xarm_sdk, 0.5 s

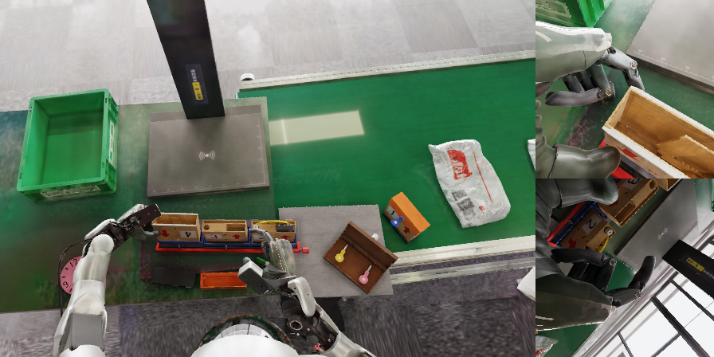R 350 11 296, 38 80 -46, 88 -15 46, 63, tips 23 103 124, 22 177 123, 2 108 56, -15 114 66, -36 110 60. L 490 316 119, -14 -66 -74, -98 2 17, 39, tips 21 -109 125, 23 -159 127, 2 -109 60, -15 -115 69, -37 -114 64. Camera 73 -34 1300, 43 -1 -90, -3 -100 -1
right.set_servo_cartesian([349.5, 11.5, 295.6, 135.4, -49.3, 117.1])
right.set_gripper_position(585)
right.move_thumb(22.5, 103.5, 123.6)
right.move_index(22.2, 176.7, 123.3)
right.move_middle(1.8, 107.6, 56.2)
right.move_ring(-14.9, 114.3, 65.7)
right.move_little(-36.0, 109.9, 60.4)
left.set_servo_cartesian([489.8, 316.3, 119.4, 166.7, -40.9, -82.1])
left.set_gripper_position(362)
left.move_thumb(21.0, -109.1, 125.5)
left.move_index(22.6, -159.0, 127.2)
left.move_middle(1.7, -109.1, 60.2)
left.move_ring(-14.8, -114.9, 68.7)
left.move_little(-36.9, -114.3, 64.4)

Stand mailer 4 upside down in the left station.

right.set_servo_cartesian([349.3, 11.6, 295.3, 135.6, -49.3, 117.0])
right.set_gripper_position(619)
right.move_thumb(22.5, 104.1, 123.3)
right.move_index(22.2, 176.4, 123.3)
left.set_servo_cartesian([491.8, 314.2, 113.3, 165.4, -43.1, -81.4])
left.set_gripper_position(0)
left.move_thumb(21.0, -108.9, 125.6)
left.move_index(22.6, -158.7, 127.1)
left.move_middle(1.7, -109.1, 60.1)
